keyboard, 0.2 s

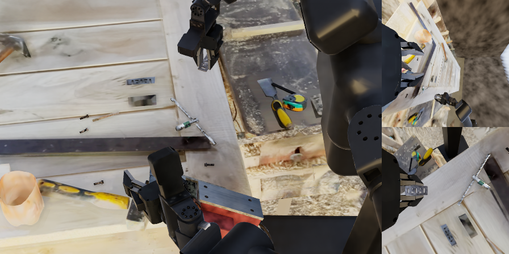R 38 1115 1148, 2 100 0, -91 2 41, 26. L -94 897 626, -46 34 82, 87 0 49, 51. Camera 1173, 0 77 63, 100 0 0

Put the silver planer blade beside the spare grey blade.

R> a43 r1 w15 e13 x26
